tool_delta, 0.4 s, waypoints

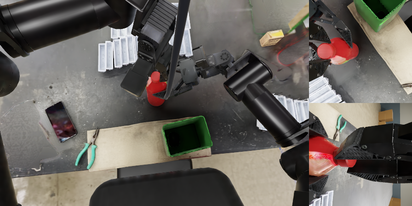R -9 665 231, -92 34 -19, -20 -1 98, 72. L 7 588 238, 1 100 1, -89 0 46, 32. Camera 855, 0 97 24, 100 0 0

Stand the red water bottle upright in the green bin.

R499500499500499500459 L500499505500501539513
